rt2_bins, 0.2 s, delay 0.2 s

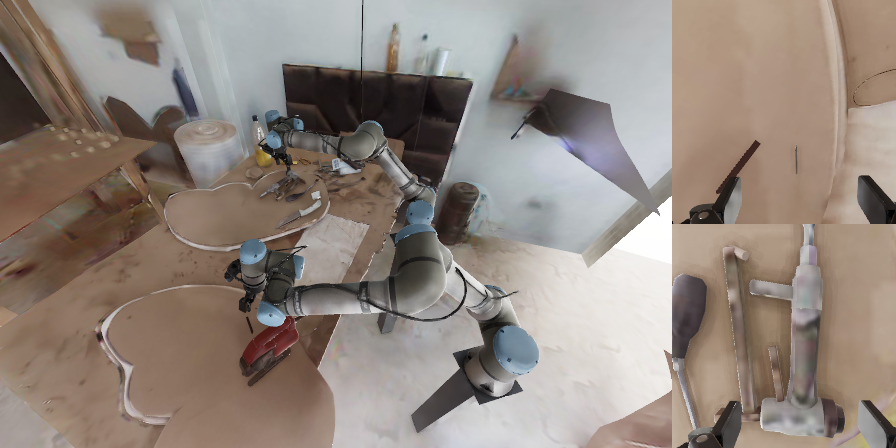R 567 -888 178, -3 -3 -100, 59 -81 0, 87. L 758 -98 111, 19 -9 -98, -57 -82 -4, 87. Camera 580 462 1005, -17 -69 -70, -97 23 0

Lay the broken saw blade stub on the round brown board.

1 128 128 128 128 128 128 1 128 128 128 128 128 128 1
